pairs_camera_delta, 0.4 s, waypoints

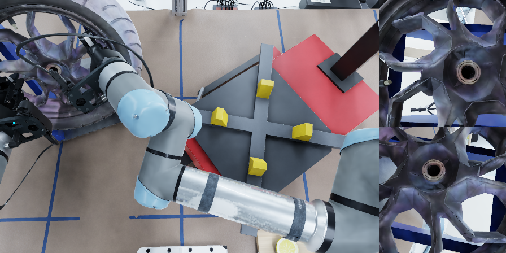R -239 -198 590, -54 -59 59, -27 -55 -79, 13. L -415 -110 586, -17 -77 62, 16 60 79, 14. Camera 794, 1 -33 -94

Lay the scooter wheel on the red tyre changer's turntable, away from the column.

R: position x=+6 y=+23 z=+2 rotation rx=-0.1 ry=+0.3 rz=+0.6 grip=+19 | L: position x=-13 y=+27 z=+0 rotation rx=+0.6 ry=+0.5 rz=+0.5 grip=+17
